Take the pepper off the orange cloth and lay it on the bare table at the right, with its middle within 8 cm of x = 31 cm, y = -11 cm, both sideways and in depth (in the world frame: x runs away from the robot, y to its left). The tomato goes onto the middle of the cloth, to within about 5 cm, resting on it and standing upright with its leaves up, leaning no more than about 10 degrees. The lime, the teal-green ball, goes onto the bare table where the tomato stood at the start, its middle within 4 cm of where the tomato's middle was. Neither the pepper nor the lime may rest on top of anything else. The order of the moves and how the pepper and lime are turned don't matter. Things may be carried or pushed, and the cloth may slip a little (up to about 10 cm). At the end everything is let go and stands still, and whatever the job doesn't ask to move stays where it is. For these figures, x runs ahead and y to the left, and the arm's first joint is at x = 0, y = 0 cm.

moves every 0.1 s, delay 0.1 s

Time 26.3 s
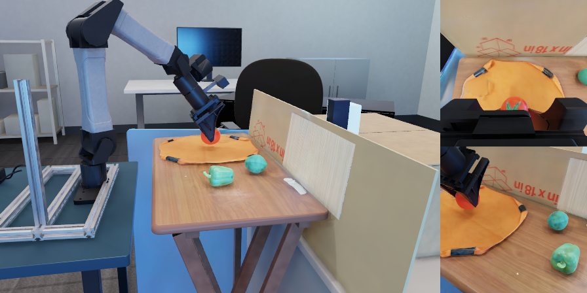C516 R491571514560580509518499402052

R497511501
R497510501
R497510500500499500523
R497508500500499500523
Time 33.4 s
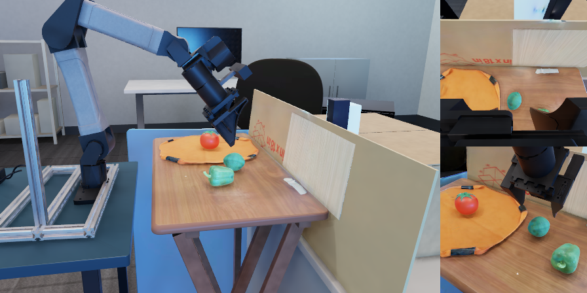C516 R503561467561578513521501402074

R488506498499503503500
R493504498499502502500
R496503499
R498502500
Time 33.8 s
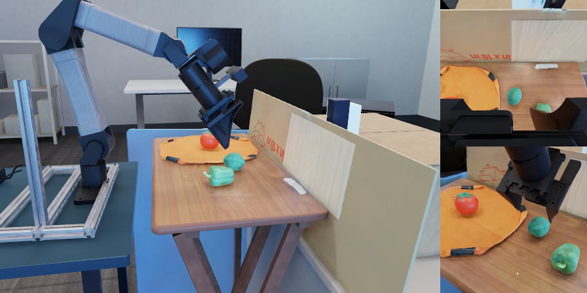C516 R501562466560580511518500402074

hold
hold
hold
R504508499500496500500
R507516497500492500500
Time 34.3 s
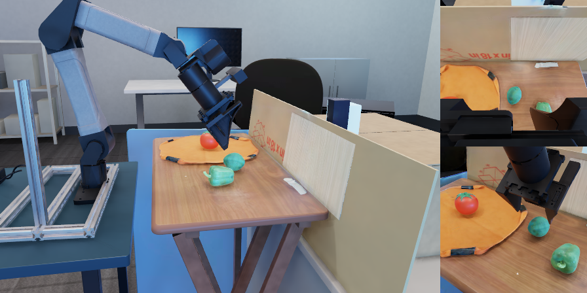C516 R500562466559580511518500402074

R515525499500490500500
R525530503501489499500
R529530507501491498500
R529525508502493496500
